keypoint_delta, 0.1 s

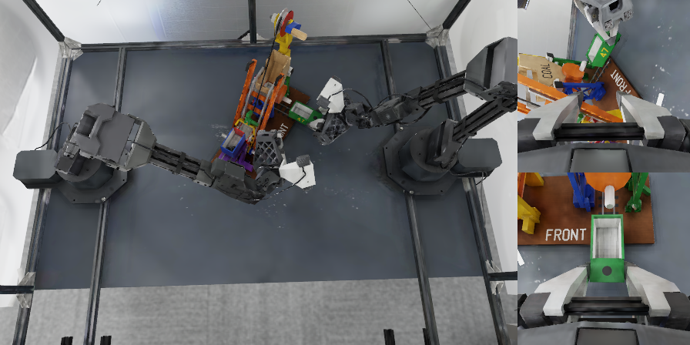R 149 920 451, -61 72 35, 51 1 86, 42. L 37 852 353, 29 52 80, 19 79 -59, 48. Camera 968, -1 95 30, 100 1 0

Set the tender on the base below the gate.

R495503503521498540479496467 L500500500499496503501503498
